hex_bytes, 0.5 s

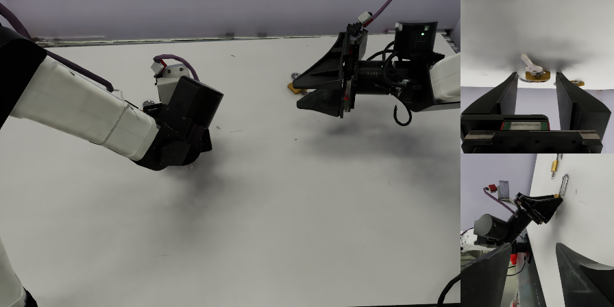R 117 407 483, -96 15 25, 21 95 22, 58. L -111 516 477, -19 54 82, -97 1 -23, 53. Camera 535, -2 76 65, 100 2 0

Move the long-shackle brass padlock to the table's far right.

8008008008008008005027FF7EC7F88147FD7FADA4
